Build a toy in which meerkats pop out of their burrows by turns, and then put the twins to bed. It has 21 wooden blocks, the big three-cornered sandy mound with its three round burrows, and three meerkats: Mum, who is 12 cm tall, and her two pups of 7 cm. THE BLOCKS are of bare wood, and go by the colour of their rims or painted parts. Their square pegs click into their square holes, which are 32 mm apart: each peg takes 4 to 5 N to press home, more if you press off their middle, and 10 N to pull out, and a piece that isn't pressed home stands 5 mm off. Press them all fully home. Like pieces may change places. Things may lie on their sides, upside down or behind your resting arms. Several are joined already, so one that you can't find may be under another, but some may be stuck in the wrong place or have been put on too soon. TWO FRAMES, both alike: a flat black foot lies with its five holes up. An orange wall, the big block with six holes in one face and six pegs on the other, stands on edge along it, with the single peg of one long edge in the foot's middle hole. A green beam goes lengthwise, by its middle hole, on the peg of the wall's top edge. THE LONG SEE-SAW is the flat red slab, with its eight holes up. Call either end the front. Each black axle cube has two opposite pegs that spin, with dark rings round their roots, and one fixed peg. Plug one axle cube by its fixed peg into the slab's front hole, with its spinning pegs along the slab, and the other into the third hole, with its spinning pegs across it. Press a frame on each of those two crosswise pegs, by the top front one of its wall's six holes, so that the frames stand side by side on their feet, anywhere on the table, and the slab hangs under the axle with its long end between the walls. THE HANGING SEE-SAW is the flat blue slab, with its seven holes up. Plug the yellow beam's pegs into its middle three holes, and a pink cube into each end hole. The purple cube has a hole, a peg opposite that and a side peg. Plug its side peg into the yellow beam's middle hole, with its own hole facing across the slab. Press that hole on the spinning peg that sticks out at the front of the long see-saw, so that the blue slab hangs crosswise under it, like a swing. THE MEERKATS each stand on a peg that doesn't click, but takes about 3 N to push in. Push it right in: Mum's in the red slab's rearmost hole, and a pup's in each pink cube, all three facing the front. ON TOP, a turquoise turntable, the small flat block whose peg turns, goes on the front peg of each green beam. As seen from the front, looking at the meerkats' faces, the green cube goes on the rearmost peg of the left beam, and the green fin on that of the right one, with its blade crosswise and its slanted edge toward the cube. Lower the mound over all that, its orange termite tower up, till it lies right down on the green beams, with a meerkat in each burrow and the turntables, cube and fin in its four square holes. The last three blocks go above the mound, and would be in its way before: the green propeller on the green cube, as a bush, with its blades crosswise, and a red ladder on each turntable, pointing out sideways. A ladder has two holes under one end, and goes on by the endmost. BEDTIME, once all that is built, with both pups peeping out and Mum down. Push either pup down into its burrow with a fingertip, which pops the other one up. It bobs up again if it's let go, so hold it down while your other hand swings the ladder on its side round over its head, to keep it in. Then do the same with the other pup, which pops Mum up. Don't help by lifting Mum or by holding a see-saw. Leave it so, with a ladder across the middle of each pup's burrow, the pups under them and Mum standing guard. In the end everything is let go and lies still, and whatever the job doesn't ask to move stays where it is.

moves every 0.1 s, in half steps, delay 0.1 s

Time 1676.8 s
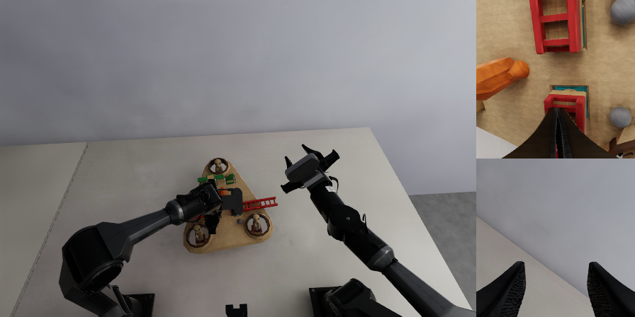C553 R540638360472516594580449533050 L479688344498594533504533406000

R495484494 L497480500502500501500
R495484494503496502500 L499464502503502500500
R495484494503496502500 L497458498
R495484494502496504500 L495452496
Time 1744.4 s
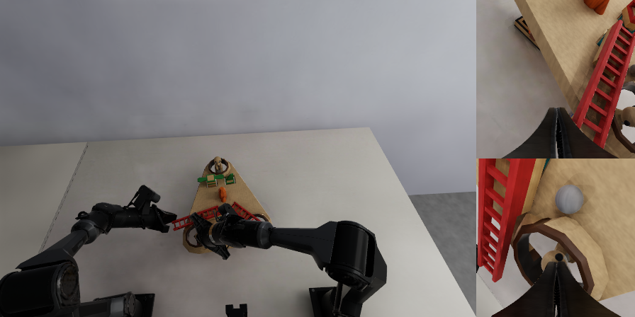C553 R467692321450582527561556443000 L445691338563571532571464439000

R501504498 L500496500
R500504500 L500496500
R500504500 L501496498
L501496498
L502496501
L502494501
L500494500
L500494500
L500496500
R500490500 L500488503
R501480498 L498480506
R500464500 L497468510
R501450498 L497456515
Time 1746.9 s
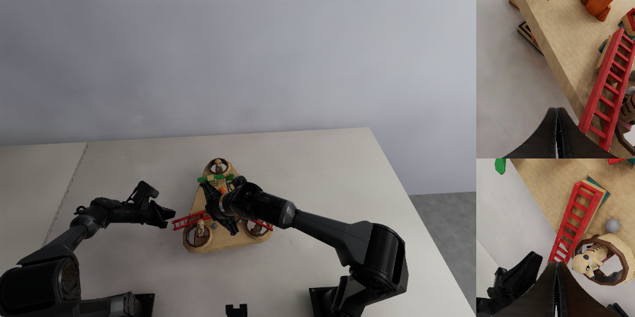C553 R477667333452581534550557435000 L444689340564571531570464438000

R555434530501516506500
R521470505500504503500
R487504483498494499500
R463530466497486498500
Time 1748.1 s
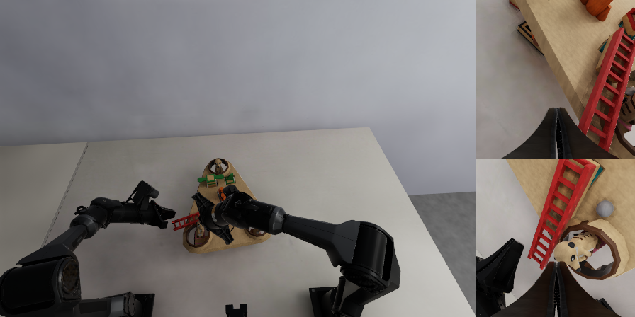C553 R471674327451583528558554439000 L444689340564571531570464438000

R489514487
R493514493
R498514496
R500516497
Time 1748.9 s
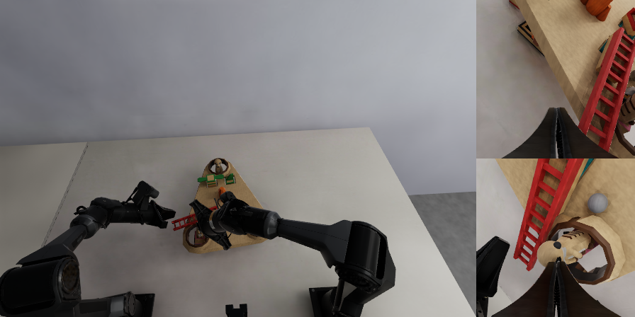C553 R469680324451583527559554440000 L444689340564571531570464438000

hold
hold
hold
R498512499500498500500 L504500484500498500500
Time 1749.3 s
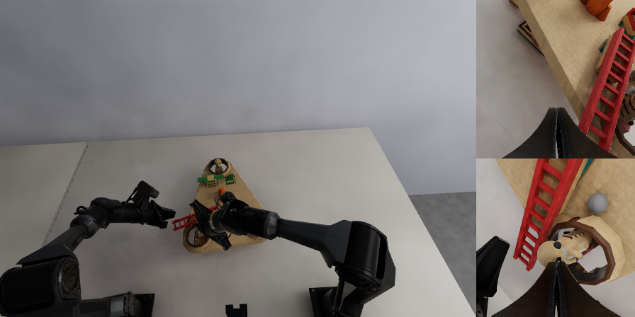C553 R469681324451583527559554440000 L444689340564571531570464438000

R497524500 L510502465500496500500
R494532498 L512500462500494500500
R495536494 L512494467502492501500
R494534491 L508492481
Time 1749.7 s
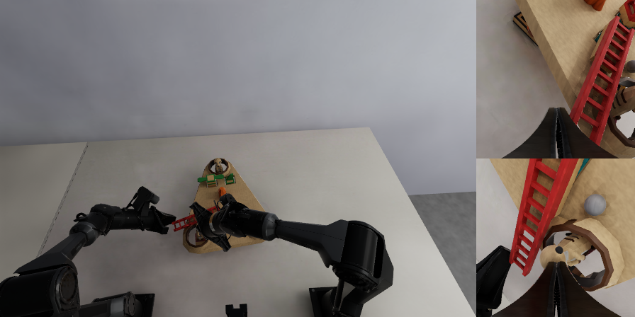C553 R468684324450583526560555441000 L445690335563571532572463440000

R494530491 L504492491
R496520492 L504494498
R496516492 L503494500
R495514494 L503494500
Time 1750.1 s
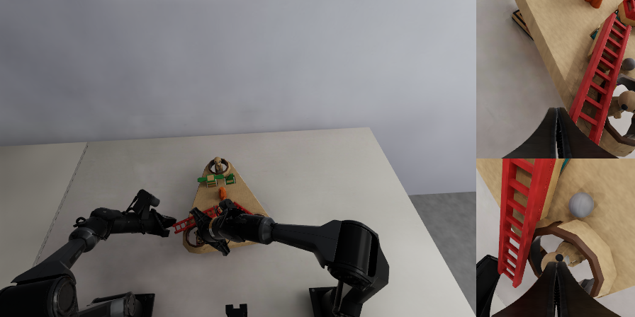C553 R467689322450583526560554441000 L446690334562571533573464442000

R495516494 L503492500
R496514495 L503494500
R496514495 L503494500
R498514496 L503492500
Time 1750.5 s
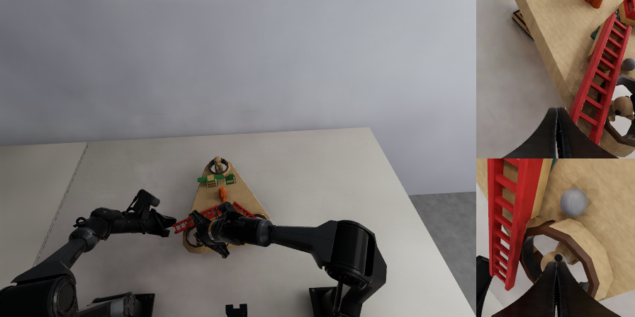C553 R467691322450583526560554441000 L446690334562571533573464442000

R498512496 L503492500
R500506497 L503494500
L503494500
L503492500
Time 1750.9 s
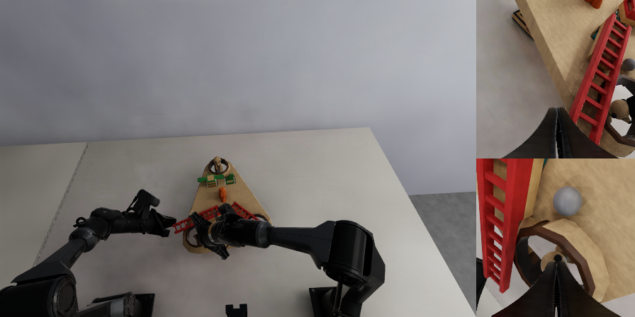C553 R467693321450583526559555441000 L446690334562571533573464442000

L503494500
L504494498
L503492500
L503494500
L503492500
L503492500
L503494500
L503494500
L503492500
L503492500
R500490500 L500484503
R500480500 L498474506
R500466500 L503454502503502500500
R500450500 L508438496503506500500
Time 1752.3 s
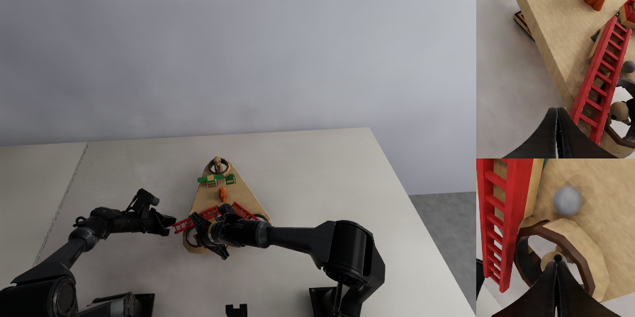C553 R467692321451583526560554441000 L445689334561571533574464443000

R502440501 L523456468503510500500
R503434502 L535482441501510498500
R503442502 L537498438500510500500
R512436514501504506500 L533516437500510500500
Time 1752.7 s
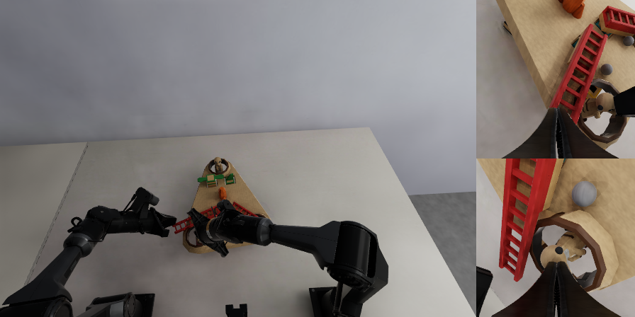C553 R467687321451583526560554441000 L449684330563571532572464440000

R520428527501508506500 L528526441500508500500
R532418541501514506500 L518528461
R542416548501516506500 L510524483
R547416548501516506500 L504518495
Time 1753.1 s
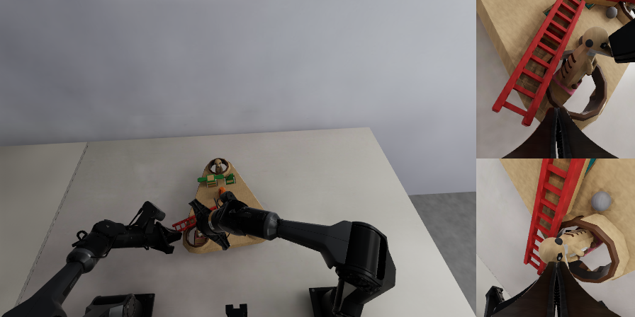C553 R469678325451582529557555439000 L453688321564571528569462438000

R534436535501512506500 L503512500
R537438531501512506500 L503506500
R539440528501512506500
R541436529501512506500
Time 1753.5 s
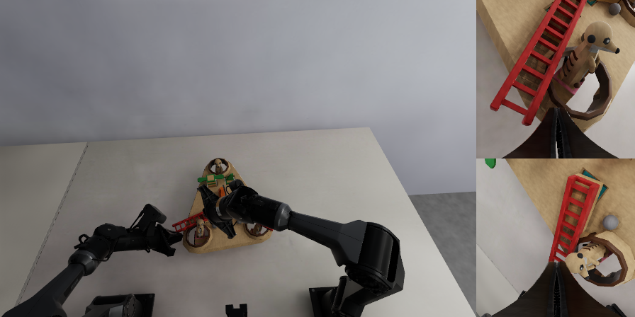C553 R475670332452582533551556435000 L453690321564571530569464438000

R537440527501510506500
R529450518501508506500
R525458513501506506500
R523460509502506504500
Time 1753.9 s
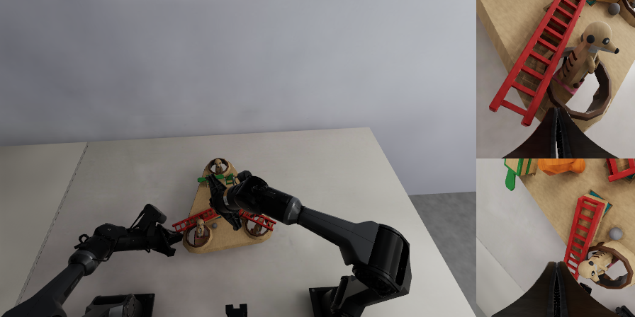C553 R479665336453581536547557433000 L453690321564571530569464437000

R521462508502504504500
R520462510502504504500
R520464510502504504500
R520464510502504504500
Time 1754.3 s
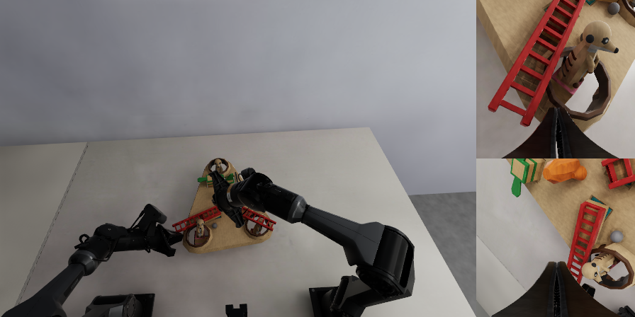C553 R481662337453580537545558432000 L453690321564571530569464437000

R519464508502504504500
R517466507
R513470502
R512474501
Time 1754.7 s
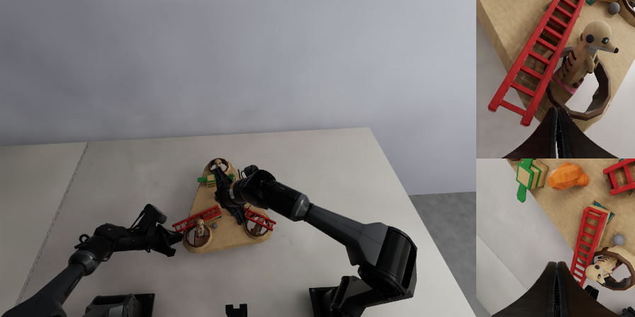C553 R483660339454580538544558431000 L453690321564571530569464437000

R508476499
R507476500
R507476500
R507476500
R507478500
R508478499
R507482500
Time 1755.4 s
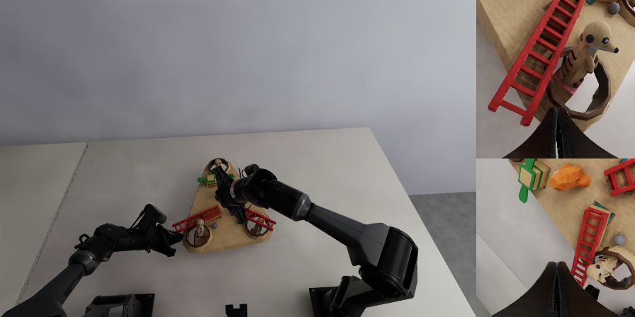C553 R484659339454580538543558431000 L453690321564571530569464437000

R506484499
R506486499
R506486499
R506486499
R506486499
R506486499
R503488500
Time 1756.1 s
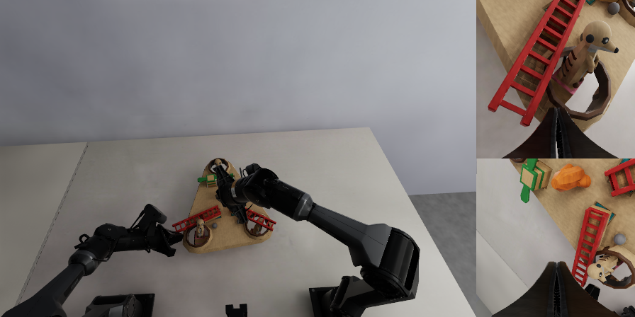C553 R484658339453580539543559431000 L453690321564571530569464437000

R500492500
hold
hold
hold
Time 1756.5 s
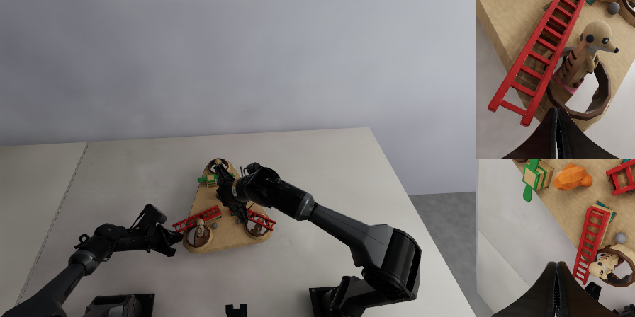C553 R484657339453579539543559431000 L453690321564571530569464437000

L494496508
L488492516
L485492521500506500500
L484490523500514500500
L486492519502522501500
L487492518502526501500
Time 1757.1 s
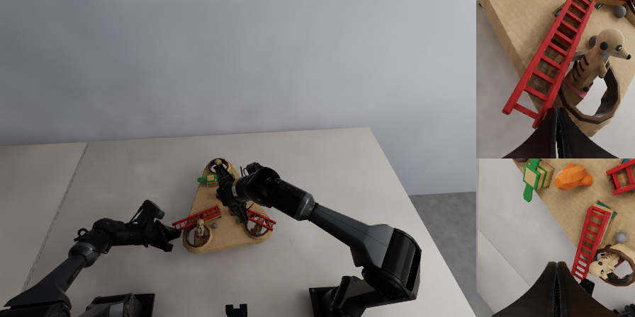C553 R484657339453579539543559431000 L451690324565571527567463436000

L492494511502518501500
L493494510500516500500
L492494511500516500500
L491494513500518500500
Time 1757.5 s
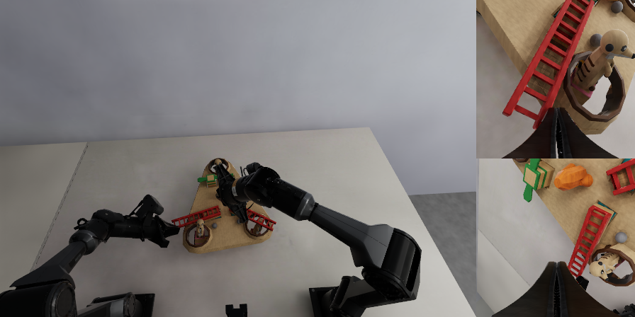C553 R484657339453579539543559431000 L449690327567571521561463430000

L491494513502518501500
L492494511502518501500
L493494510501516498500
L494494505501512498500
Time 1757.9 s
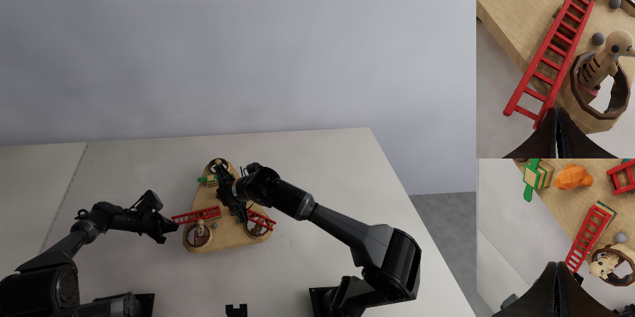C553 R484657339453579539543559431000 L448690329568571516555463425000

L496494502500506500500
L497494500
L498494499
L498494499
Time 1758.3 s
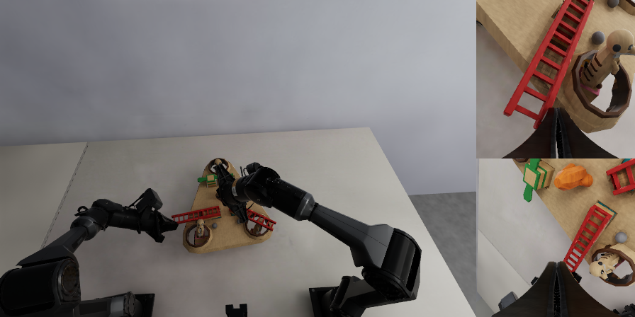C553 R484657339453579539543559431000 L448690330569571514553464424000

L498494499
L498494499
L497494500
L498494499
hold
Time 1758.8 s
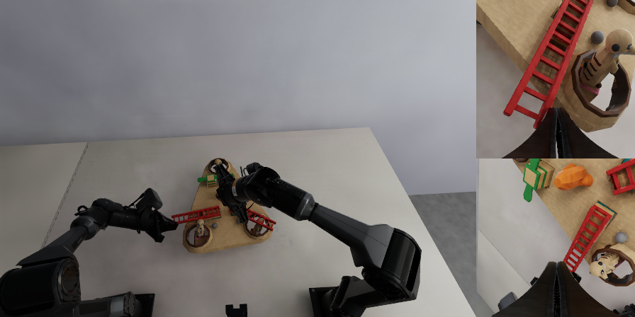C553 R484657339453579539543559431000 L448690330569571514553464423000

hold
hold
hold
R483514490498494499500 L501490498
R464528482498488496500 L501484496502500501500
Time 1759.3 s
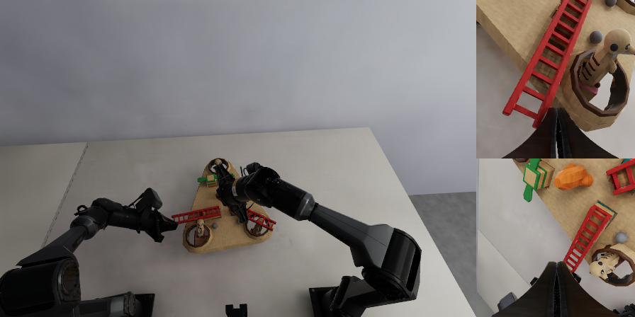C553 R484657339453579539543559431000 L448689330569571513552463423000

R448544470496482495500 L503470492503498502500
R434556462497478493500 L503460490505496504500
R432556464498478496500 L503458490505494504500
R435558463500480497500 L498470516503488502500
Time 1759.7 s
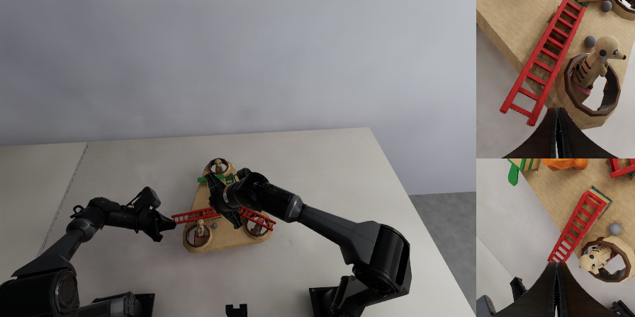C553 R479662335453581534549556434000 L448686329568572515554464424000

R441562462500480497500 L495482545501482498500
R450560467500482497500 L493490554501482498500
R468556477500488497500 L492504563500480497500
R481546489501494498500 L489512563500480497500
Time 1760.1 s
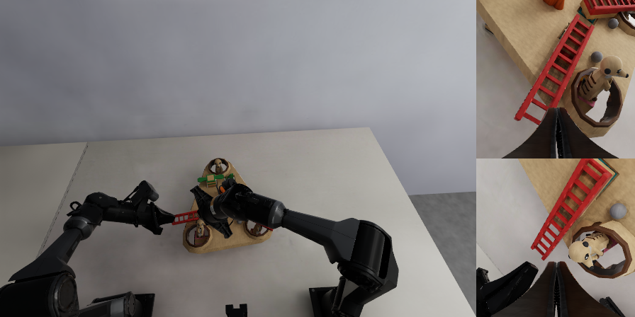C553 R470671329451583528558554439000 L447682334566572520560465428000

R487538493 L491514560500482497500
R491528496 L495508541501488498500
R492520497 L495512531501490498500
R494514498 L496516526501492498500
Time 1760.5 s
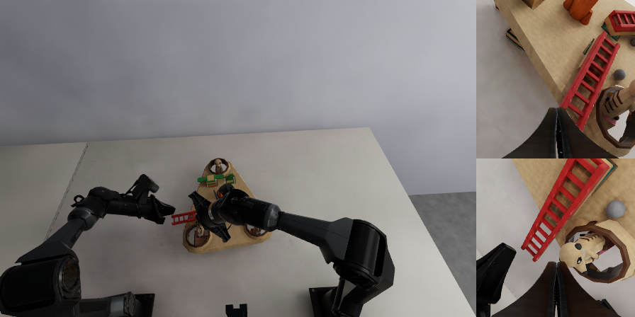C553 R468675328451583527559554440000 L445684341566571524564463433000

R495514496 L496520526500492500500
R495514496 L494518525502492501500
R495514496 L495514524503494500500
R495512496 L497514518
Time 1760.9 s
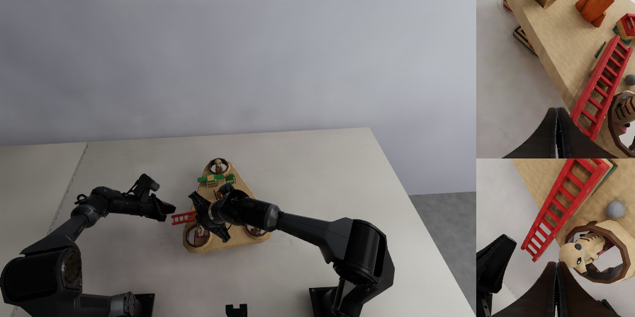C553 R468675328451583527559554440000 L445687343565571525567461436000

R497512498 L498516513
R496512499 L499518512
R496512499 L500516507
R497512498 L499514504
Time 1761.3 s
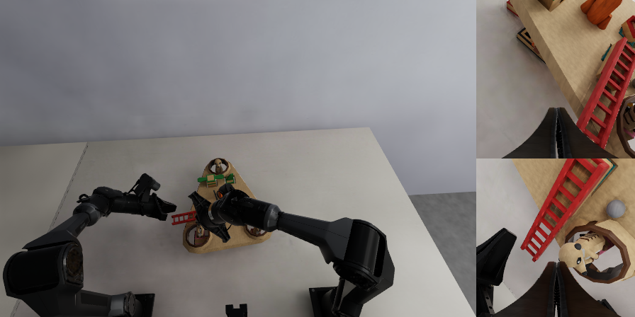C553 R468676328451583527559554440000 L445688345566571526566462436000

R497512498 L499510502
R496512499 L499508502
R494512498 L499508502
R496512499 L499508502
R497512498 L499508502
R496512499 L499508502
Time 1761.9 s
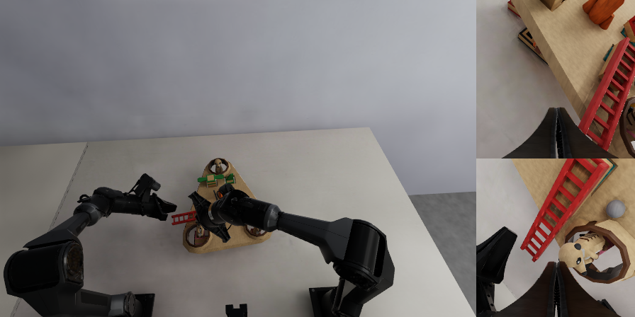C553 R468676328451583527559554440000 L444689345566571526567462436000

R496512499 L500506500
R494512498 L500504500
R496512499
R496512499
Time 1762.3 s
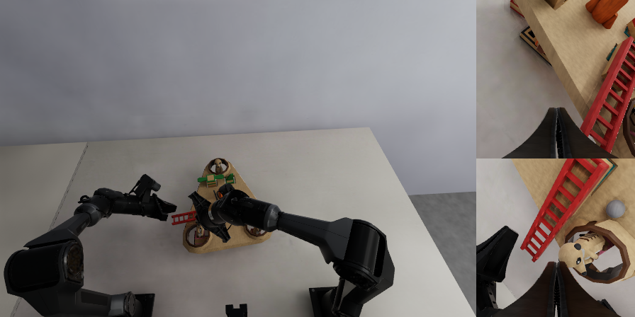C553 R468676328451583527559554440000 L444690345565571527567462436000

R496512499
R496512499
R501524498 L502500484502500501500
R510534500497498500500 L502498467503500502500
R506538492 L502496462504496501500
R499534484 L503490468504494501500
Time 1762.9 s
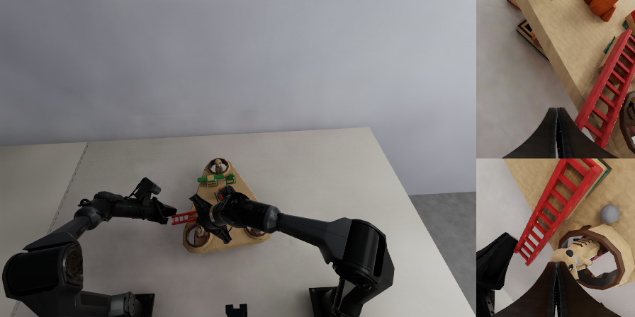C553 R469679327451583526560554441000 L445691342565571527568462437000

R493532483 L503490482504496501500
R491536479 L499492494
R491540479 L498492499
R491540481 L499492502
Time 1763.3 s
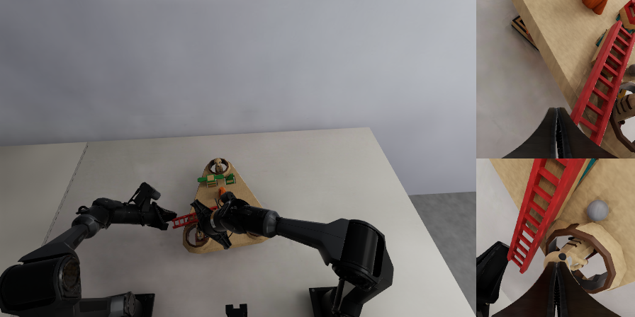C553 R468684325450583525559554440000 L445690339564571528568463437000

R494530488 L499492502
R496526492 L499492502
R497524493 L499492502
R497526493 L499492502
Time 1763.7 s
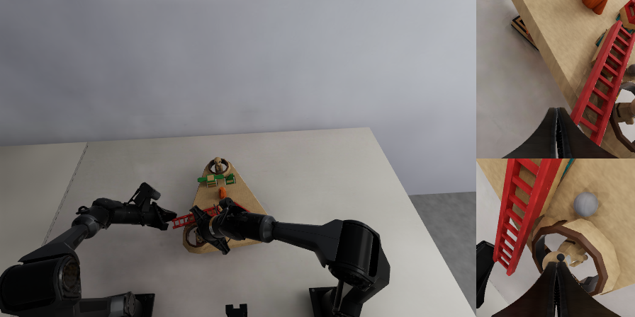C553 R467688323450583525559554440000 L445690339564571528569463437000

R497524493 L499492502
R496524495 L499494502
R496524495 L500496500
R496522495
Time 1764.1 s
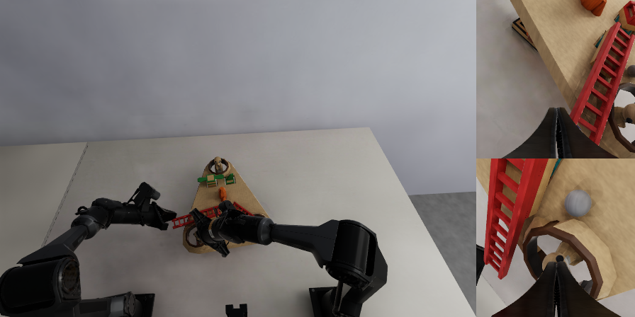C553 R467690322450583526559554440000 L445690339564571529569463437000

R498516496
R500512497
R501510498
R501508498
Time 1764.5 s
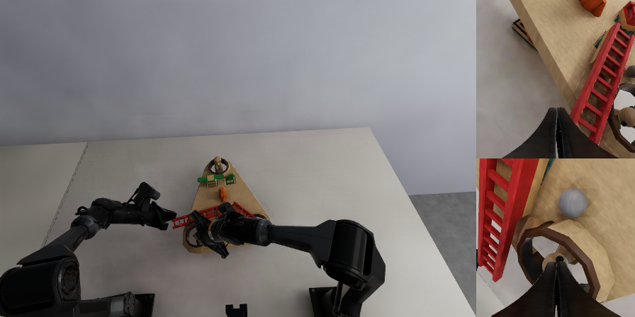C553 R466692322450583526559554440000 L445690339564571529569464437000

R501508498
R501508498
R501508498
R501508498
R501508498
R501506498
hold
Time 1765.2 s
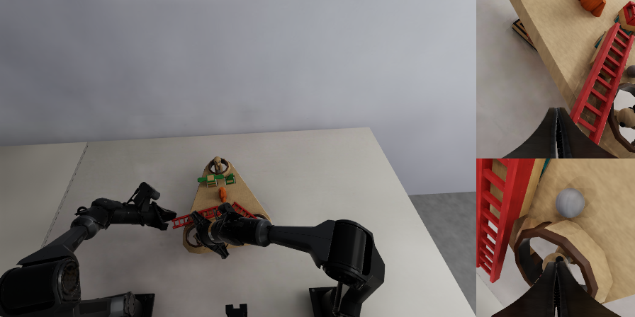C553 R466692322450583526559554440000 L445690339564571529569464437000

hold
R501492498 L498492503
R501482498 L498484506
R501466498 L496470512
R501452498 L494458518
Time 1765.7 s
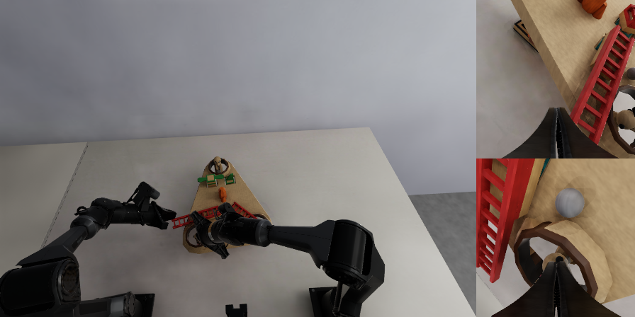C553 R466693322450583526559554440000 L445689339564571530569463438000

R502440501 L498482513
R505432504502502501500 L500514507
R510434510502504501500 L500530503
R516436516500506503500 L500536503
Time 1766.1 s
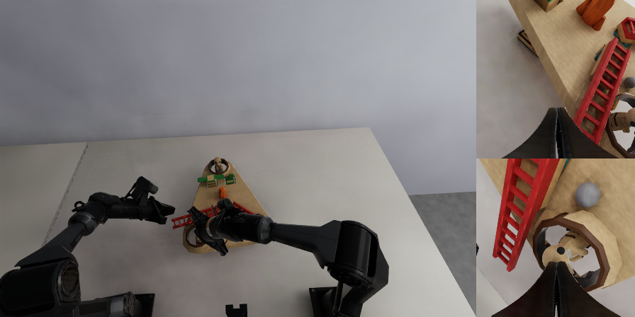C553 R466685322451583526559554440000 L444686342564571531570464438000

R521440522500508503500 L499526502
R525442530500510503500 L499516502
R535436537502512504500 L500510500
R541428542501516506500 L500510500
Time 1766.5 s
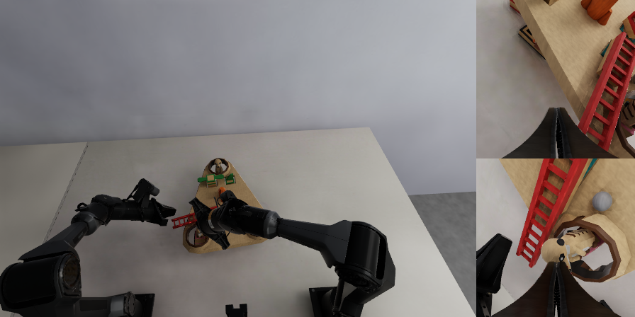C553 R469678326451583528556554438000 L444689342564571531569464437000

R539432538501514506500 L500510500
R544430539501514506500 L500508500
R549428538501516506500 L501508498
R552426537501516506500 L501508498
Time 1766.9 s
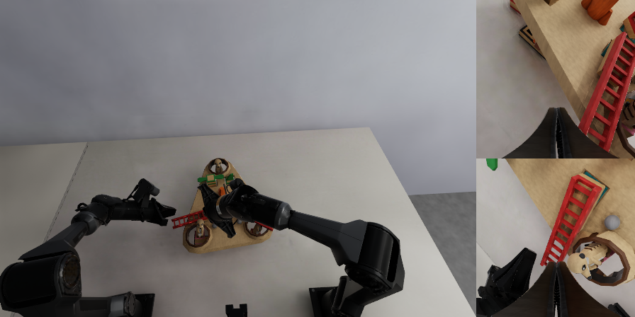C553 R475669333452581533550556434000 L444689342564570531569464437000

R553428533501516506500 L500508500
R552432530501514506500 L500508500
R523464506499502502500 L500508500
R492494484498490499500 L500508500
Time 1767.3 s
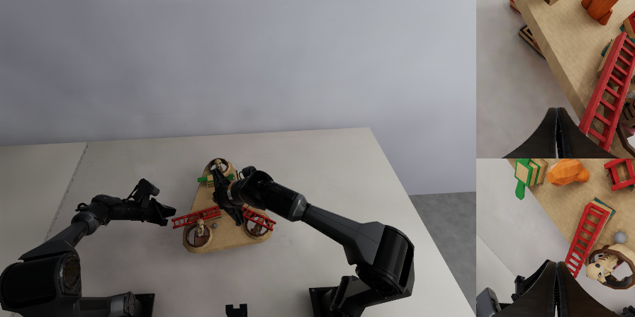C553 R482661338454580538543558431000 L444689342564570531569464437000

R464520464497480498500 L500508500
R451536452496474495500 L500508500
R451536455498476496500 L500506500
R458536462498480499500
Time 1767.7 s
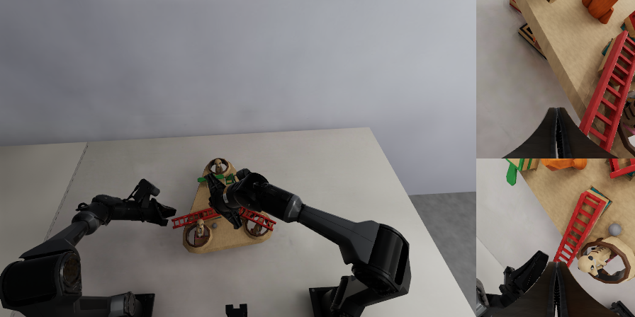C553 R478664334453582532551556434000 L444690342564571530569464438000

R468530469498484499500
R471526475498486499500
R476520478498488499500
R481516482499490502500
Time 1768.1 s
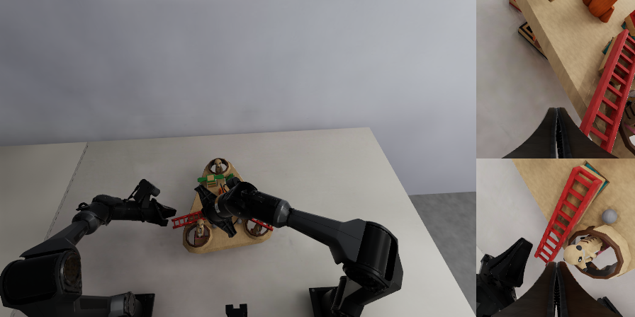C553 R473669330452583528557554438000 L444690342564571530569464437000

R484512484499492502500
R488510489
R493510493
R495512494
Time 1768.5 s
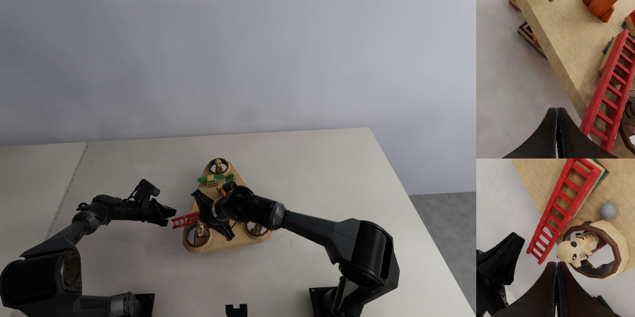C553 R471673328451584525560553440000 L444690342564571530569464437000

R496512495
R494510495
R495504496
R495498496
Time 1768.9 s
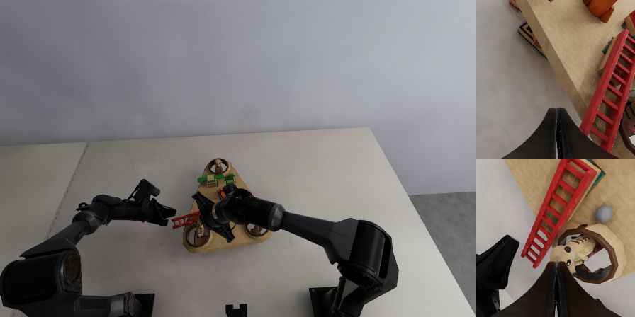C553 R471676328452584525560553441000 L444690342564571530569464437000

R496496495
R495494496
R495494496
R495494496
R496494495
R496494495
R497494498
R497494498
R497494498
R497494498
R497494498
R493506500 L503500492
R490518503 L505498486503500500500
R489528502 L506498482
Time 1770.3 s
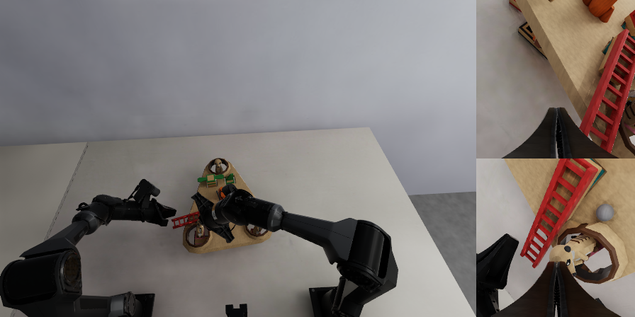C553 R470676327451583525560554441000 L444690342564571529569463437000

R491534499 L504498481503498500500
R493532490 L504496488
R493530483 L503496492
R492532480 L501496496
